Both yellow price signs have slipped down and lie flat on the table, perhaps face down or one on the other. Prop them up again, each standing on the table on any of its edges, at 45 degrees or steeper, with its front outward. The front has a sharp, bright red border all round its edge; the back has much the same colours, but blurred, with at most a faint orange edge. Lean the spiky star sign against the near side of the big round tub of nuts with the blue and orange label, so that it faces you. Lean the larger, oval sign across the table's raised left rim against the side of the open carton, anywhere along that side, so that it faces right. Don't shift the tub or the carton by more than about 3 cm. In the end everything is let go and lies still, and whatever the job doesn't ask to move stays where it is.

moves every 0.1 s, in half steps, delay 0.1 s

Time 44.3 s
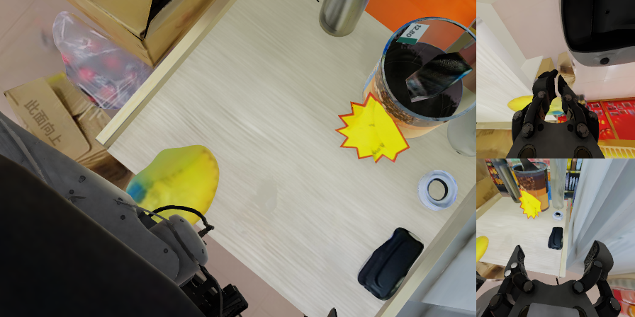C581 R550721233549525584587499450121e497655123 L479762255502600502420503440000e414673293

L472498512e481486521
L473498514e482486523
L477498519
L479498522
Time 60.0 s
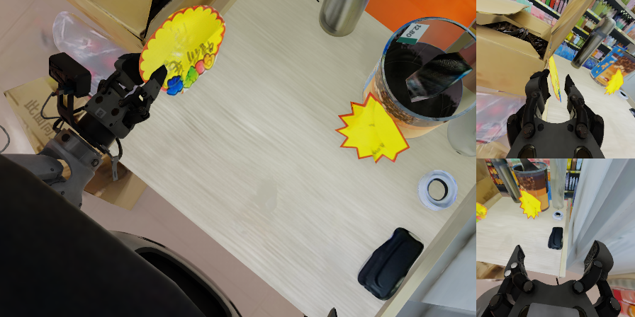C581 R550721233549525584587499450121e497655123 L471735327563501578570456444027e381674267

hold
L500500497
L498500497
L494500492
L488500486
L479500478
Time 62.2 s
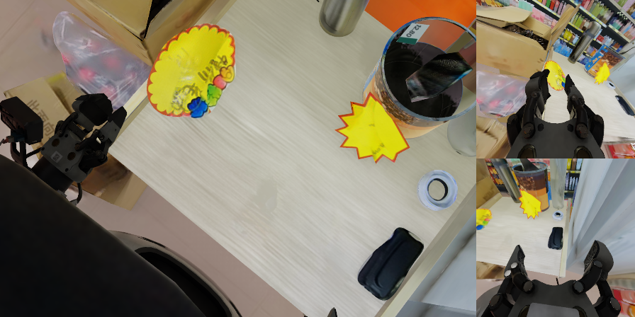C581 R550721233549525584587499450121e497655123 L458730310563502577571458443021e369666260

L516504501517522527484
L518502502517522527500
L517502500517522527500
L517502500517522527500
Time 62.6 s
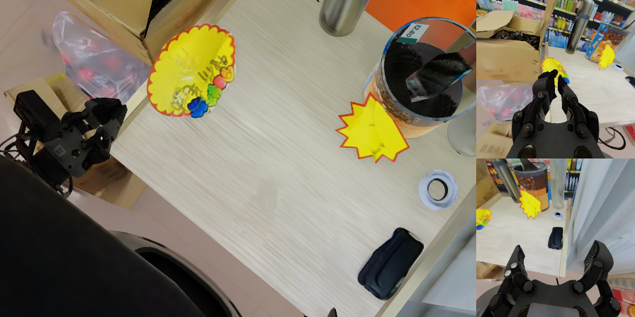C581 R550721233549525584587499450121e497655123 L461731310573507568568479429000e367664266

L517502500517522527500
L517502500517522527500
L517502500517522527500
L517500500516522526500
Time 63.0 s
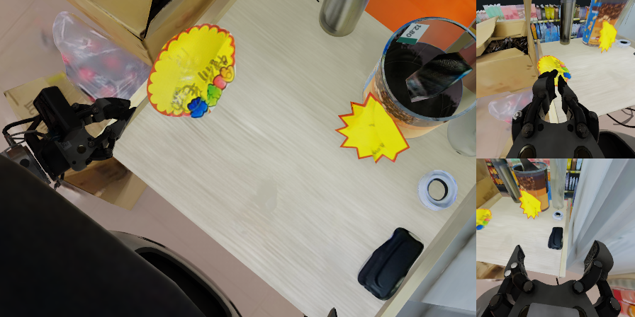C581 R550721233549525584587499450121e497655123 L464732310581516557558502418000e365660274

L517500500516522526500
L517502500517522527500e495478531
L517502500517522527500e496478530
L515500504518522526500
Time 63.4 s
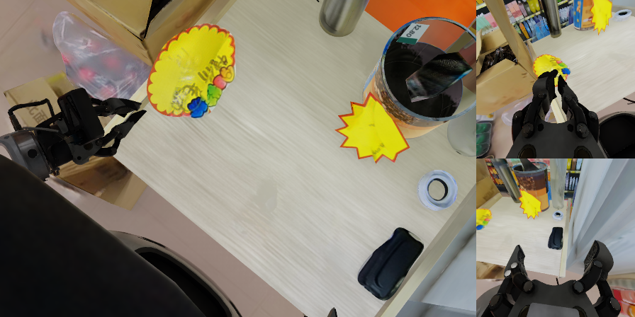C581 R550721233549525584587499450121e497655123 L468734309585527546541522411000e363655281

L515500504518522526500
L516502501517522527500
L517500500517522527500
L517500500517522527500
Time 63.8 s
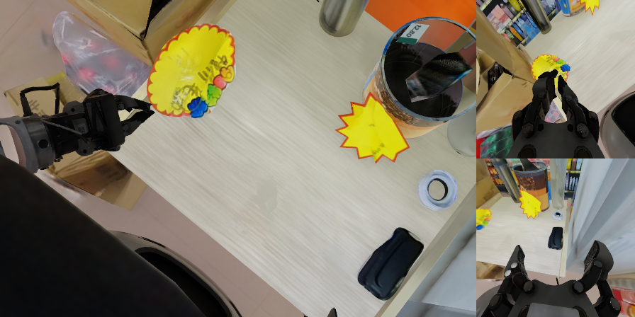C581 R550721233549525584587499450121e497655123 L470735309584540537521539410000e364651288

L517500500517522527500
L517500503518522526500
L517500503517522525500
L517500503516522526500
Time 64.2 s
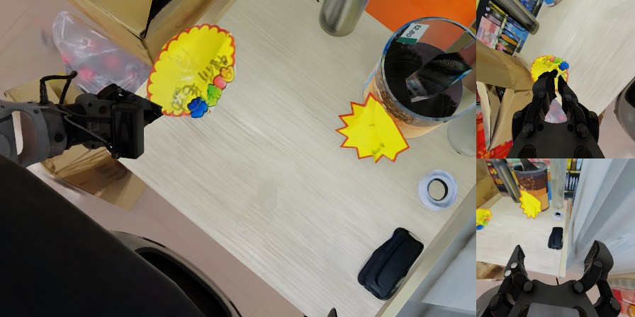C581 R550721233549525584587499450121e497655123 L473736309580553529497552414000e365648294

L518500505517522527500
L519498506518520526500
L520500508518520526500
L523502508517522525500
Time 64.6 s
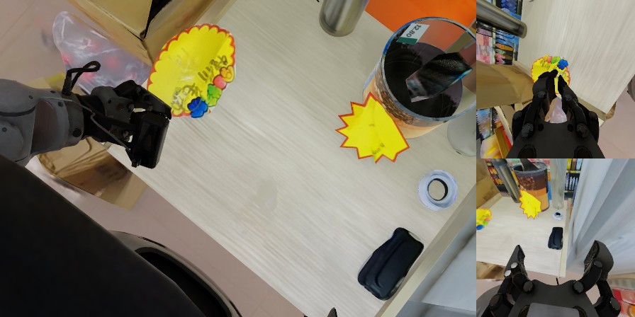C581 R550721233549525584587499450121e497655123 L476738310571566524472558424000e368647298

L525504514517522525500
L524506520517520525500e527522508
L526508523517520525500e533526509
L526512530517520525500
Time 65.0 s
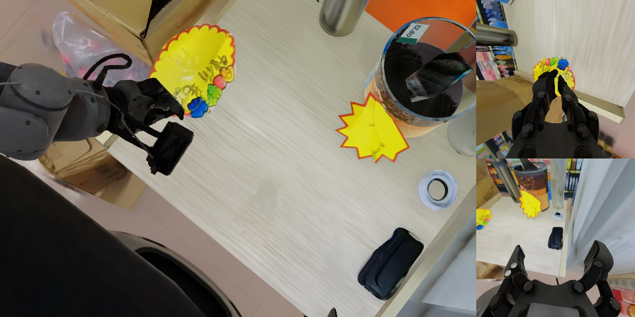C581 R550721233549525584587499450121e497655123 L480740312561577522449558437000e373650300

L530512535517520525500
L530514535517520527500
L531514534517522527500
L530514535518522526500
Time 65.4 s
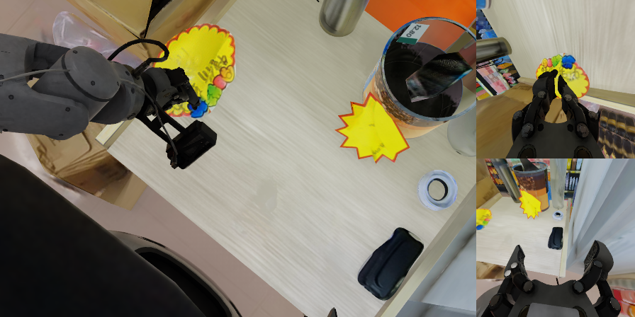C581 R550721233549525584587499450121e497655123 L484743318547585523429552453000e382655303

L519508523512512514500
L518506519508510511500
L514514520510512518500
L521510522512512516500
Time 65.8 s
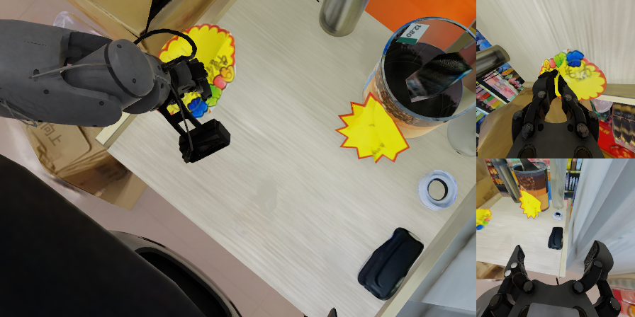C581 R550721233549525584587499450121e497655123 L488746323538589525418545466000e391657306

L512506514507508510500
L508504511505506507500
L506506513506506508500
L510504510506506508500
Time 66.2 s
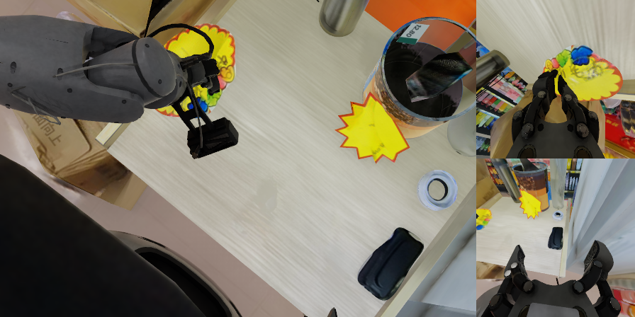C581 R550721233549525584587499450121e497655123 L490747326533590528412540473000e397658308

L509504509505506507500e524490517
L507504510505506507500e525486519
L506504513506506508500
L507504510506506508500
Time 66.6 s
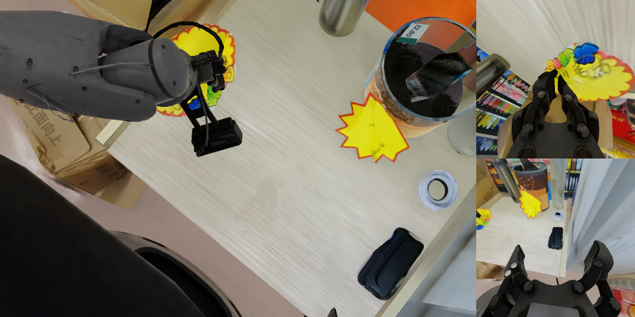C581 R550721233549525584587499450121e497655123 L491748327529591529409536478000e401657310

L505504507503504505500
L502502503e507492507
hold
hold
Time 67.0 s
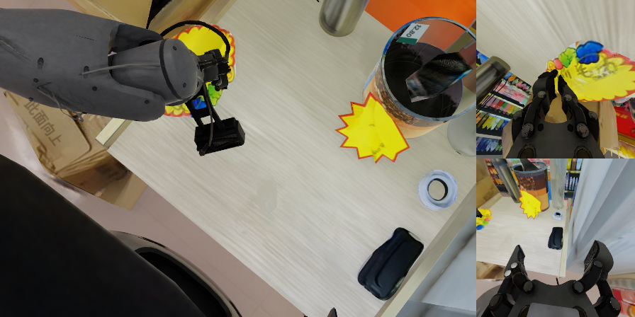C581 R550721233549525584587499450121e497655123 L492749328527591530408534481000e404656311

hold
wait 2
L493508505
L492514506
L492514506
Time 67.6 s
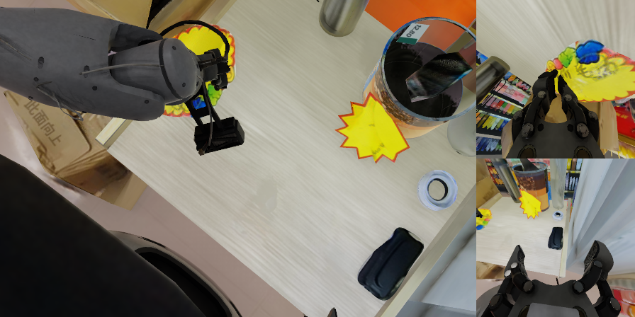C581 R550721233549525584587499450121e497655123 L492750328527591531408534481000e404656311

L495510503
L498510501e507490510
L499512498e510490510
L500508500
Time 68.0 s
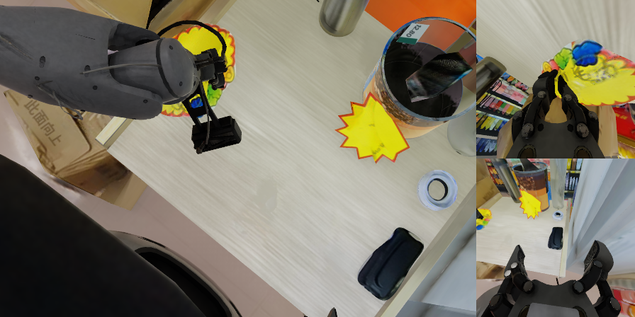C581 R550721233549525584587499450121e497655123 L491752329527591531408534480000e405655312

L502508499
L503510498
L500508497
L498506497
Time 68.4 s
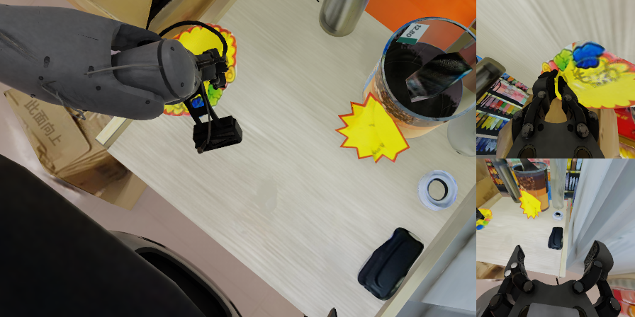C581 R550721233549525584587499450121e497655123 L492753330528591531408535481000e406655312

L496504498
L496504498
L495504496
L495504496
L496504498
L496504498
L496504498
L495504496
L495504496
L496504498
L496504498
L495508489
L493512483
L491512470
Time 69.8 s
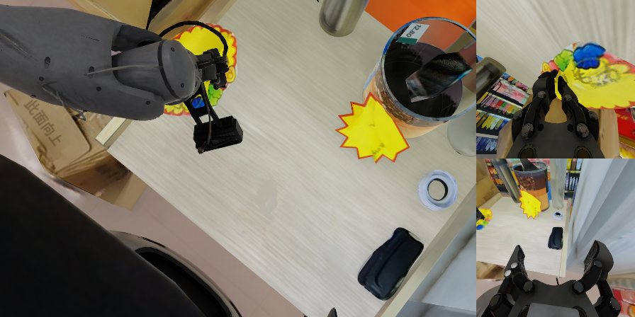C581 R550721233549525584587499450121e497655123 L492753330528591532408535481000e406655312

L488512459
L488512452
L488512455
L488512455
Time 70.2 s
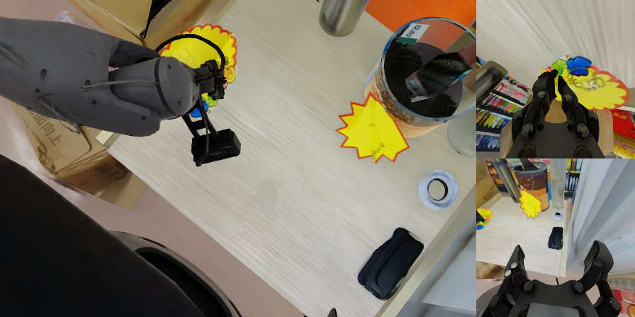C581 R550721233549525584587499450121e497655123 L491754325528590532408535481000e405657311

L488510455e499502498
L489510454e499502498
L489508456
L490506458
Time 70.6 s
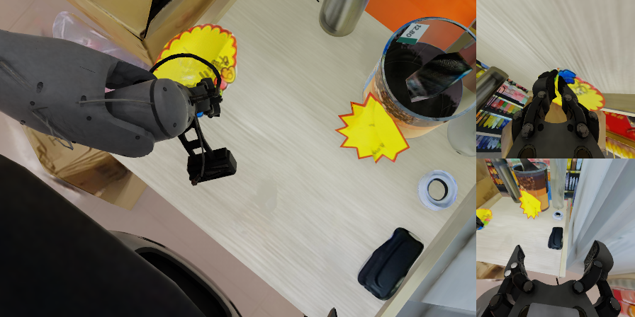C581 R550721233549525584587499450121e497655123 L489755318528591532408535481000e404658310

L492506457
L493506459
L494506457
L496502459
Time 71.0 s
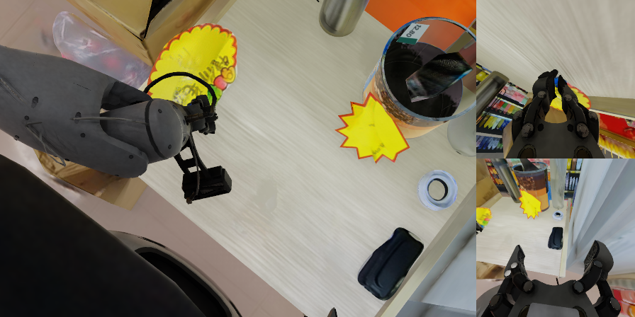C581 R550721233549525584587499450121e497655123 L487756311527591532408534481000e403659308

L497500461
L498498470
L498496477
L501492487
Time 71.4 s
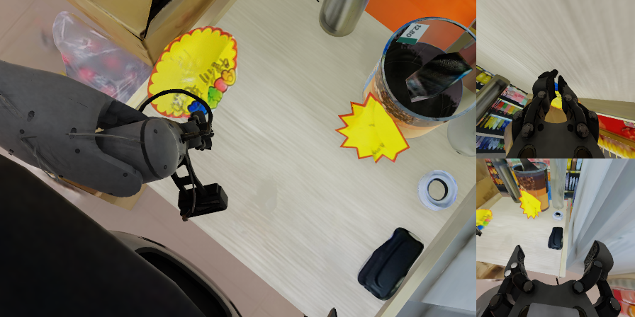C581 R550721233549525584587499450121e497655123 L486756305527591531408534481000e403661307

L501488492
L501478504
L505468514
L504476537e499476523
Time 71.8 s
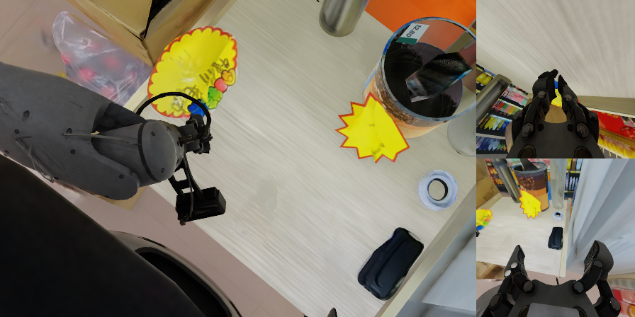C581 R550721233549525584587499450121e497655123 L486753304526592530408533481000e402660307

L503488547e500474524
L497498548
L500498527
L499498523
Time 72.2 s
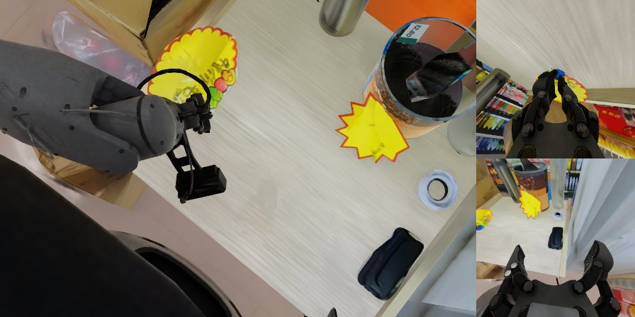C581 R550721233549525584587499450121e497655123 L486751312527591530408534481000e401656311

L499498520
L498498526
L501498519
L502498516
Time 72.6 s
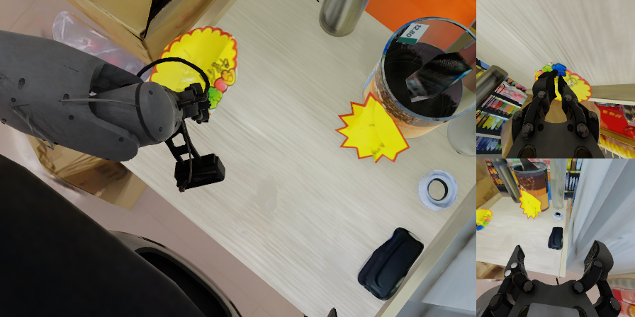C581 R550721233549525584587499450121e497655123 L485751316527591530408534480000e401655312

L500498514
L500498514
L499498513
L501498512e505488511
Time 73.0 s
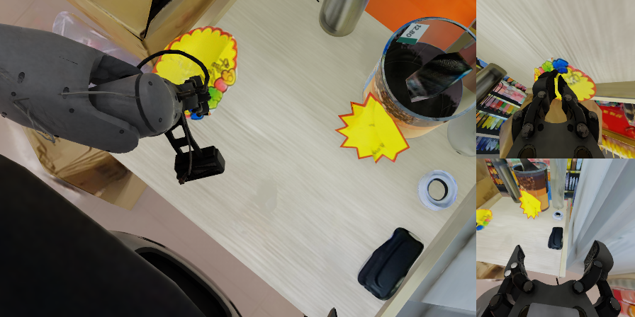C581 R550721233549525584587499450121e497655123 L485751318527591530408534480000e401654312

L501498509e506490508
L501498504
hold
hold
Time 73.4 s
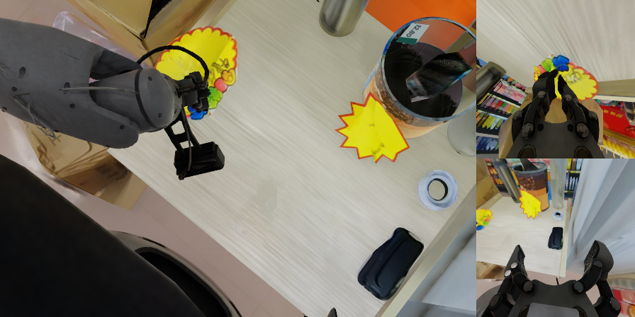C581 R550721233549525584587499450121e497655123 L485751320527591531408534481000e402653313

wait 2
L512480506501486504500
L519462513502470510500
L534458517502466510500
L532468521501466512500
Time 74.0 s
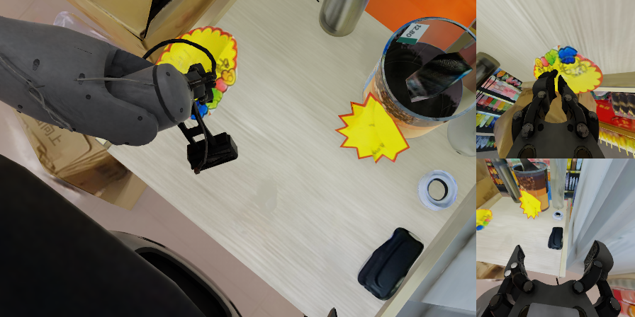C581 R550721233549525584587499450121e497655123 L486746322517592535410529468000e406654313

L533480540502466510500
L539486551502466510500e582498501
L537490560504464512500e592488502
L539488566505466514500
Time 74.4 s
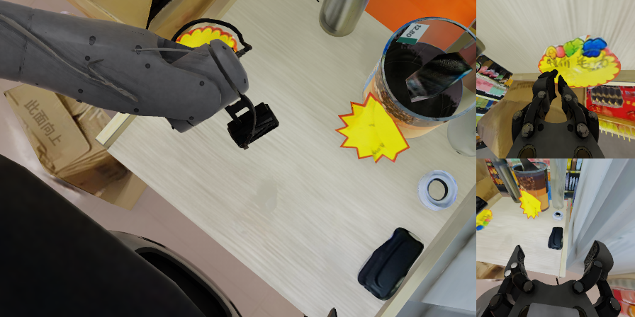C581 R550721233549525584587499450121e497655123 L492743330499592538418521447000e419657311

L535496561501476509500
L533500557502488503500
L525504556501494502500
L524506554501496502500e553472502
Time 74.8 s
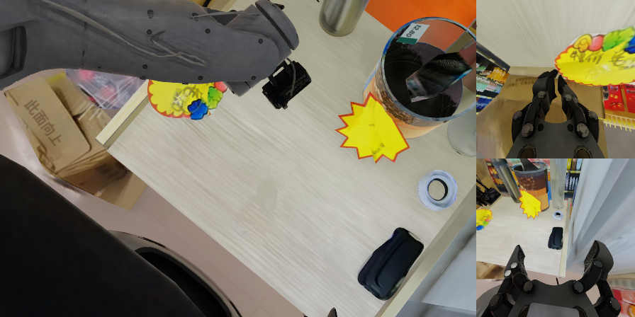C581 R550721233549525584587499450121e497655123 L498743342488592538425518436000e433655310

L514502534e538474505
L508508526
L510522518
L504516512
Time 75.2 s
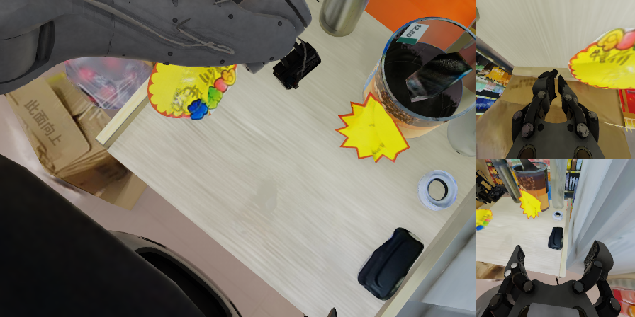C581 R550721233549525584587499450121e497655123 L501746349488591539426518435000e440652309

L502514503
L502518499
L500520497
L499520498e519496492
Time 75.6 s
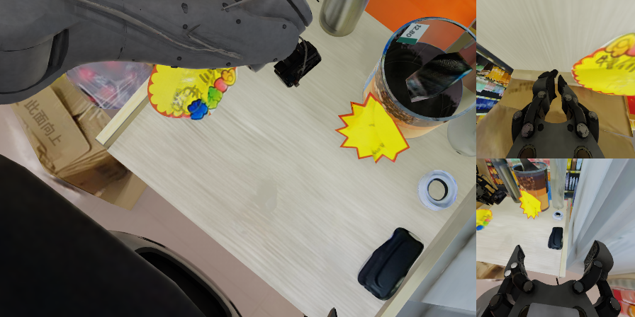C581 R550721233549525584587499450121e497655123 L502749350487591539426518435000e443652307

L500512497e515494497
L500504503
L503508500
L502512499
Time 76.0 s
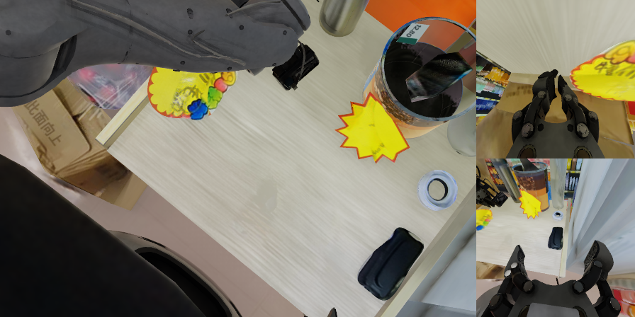C581 R550721233549525584587499450121e497655123 L501751350487591539426517435000e445652306

L502512499
L500512497
L500506497
L500502497
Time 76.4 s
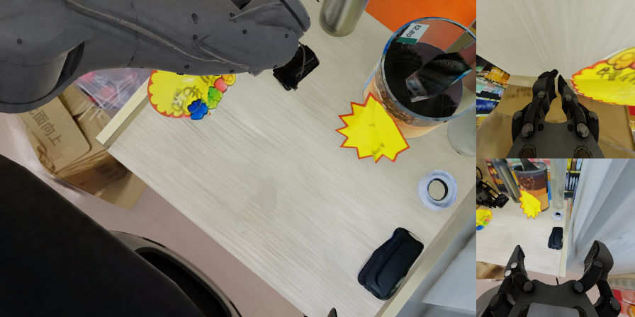C581 R550721233549525584587499450121e497655123 L501753350487591539426518435000e447652305

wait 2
L500504497
L500508497
L497508495500496500500
L493506493500492500500
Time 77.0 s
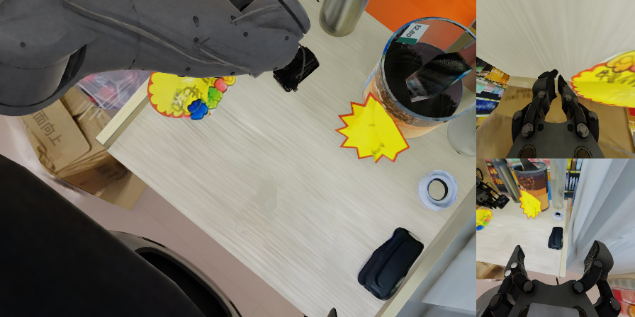C581 R550721233549525584587499450121e497655123 L501754350487591539426518435000e447652304

L490504485498488501500
L487502482498486501500
L488500479499486498500
L486502480499486498500
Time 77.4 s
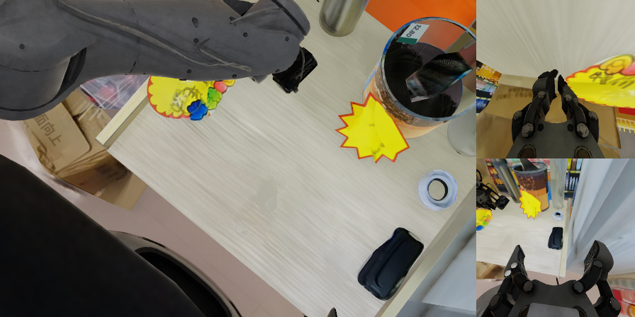C581 R550721233549525584587499450121e497655123 L499755348483591538432517429000e447654304

L485502482500486500500
L486502480500486500500
L485502479497486500500
L485500482497484500500
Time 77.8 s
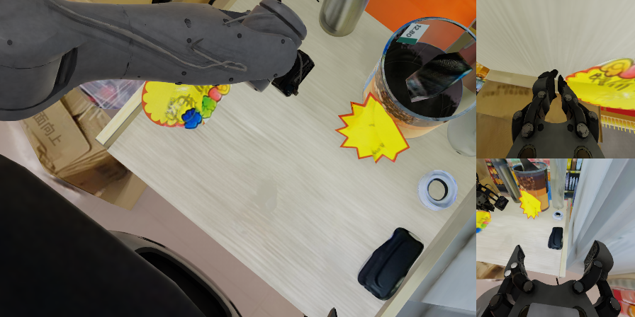C581 R550721233549525584587499450121e497655123 L496755344480591537440518422000e444655304

L485500482499484498500
L486502480499486498500
L486502480498490501500
L486500480498492501500
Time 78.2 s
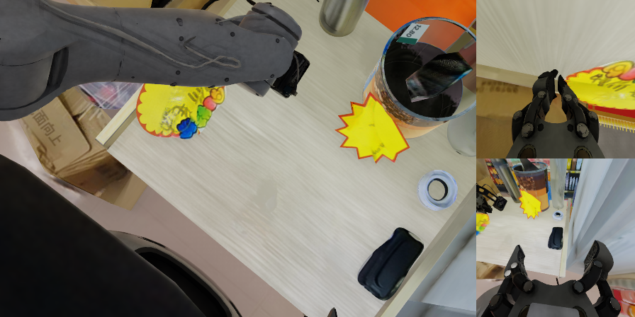C581 R550721233549525584587499450121e497655123 L493755341476591534448518416000e442656304

L488500479
L486502480
L486502480e483494514
L486500480e486492515
